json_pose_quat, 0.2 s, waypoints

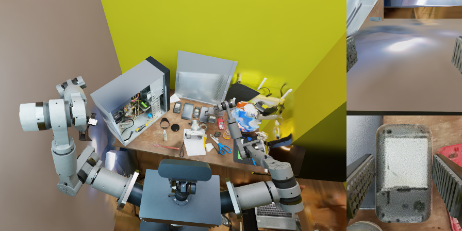R 595 -215 44, 41 -6 -91, -15 -99 0, 53. L 238 458 351, 0 0 -100, -100 0 0, 81. Camera -175 27 1210, 54 3 -84, 8 -100 1
{"right": {"position": [0.595, -0.215, 0.044], "rotation": [0.016, 0.974, -0.073, 0.213], "gripper": 0.053}, "left": {"position": [0.238, 0.458, 0.351], "rotation": [0.000, -0.705, 0.709, -0.001], "gripper": 0.081}}

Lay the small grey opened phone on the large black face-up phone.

{"right": {"position": [0.615, -0.182, 0.047], "rotation": [0.011, 0.974, -0.082, 0.211], "gripper": 0.046}}
